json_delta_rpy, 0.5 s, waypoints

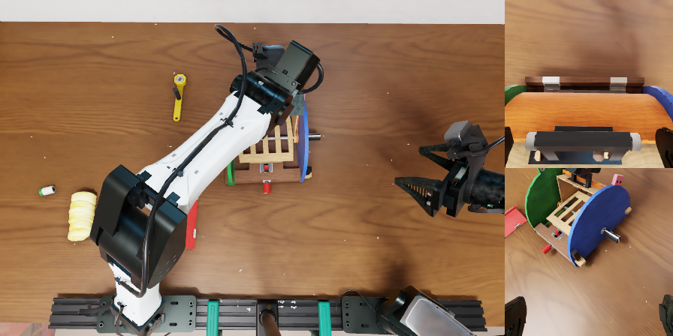R 254 -244 231, 49 69 -53, 71 -67 -21, 83. L 439 6 153, 58 2 -81, 5 -100 1, 91. Camera 63 34 786, 32 0 -95, 1 -100 0

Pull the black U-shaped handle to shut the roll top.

{"right": {"position": {"x": 0.0, "y": 0.1, "z": 0.2}, "grip": 0.91}, "left": {"position": {"x": -0.8, "y": 0.1, "z": -6.2}, "rotation": {"roll": 0.4, "pitch": 0.5, "yaw": -0.2}}}
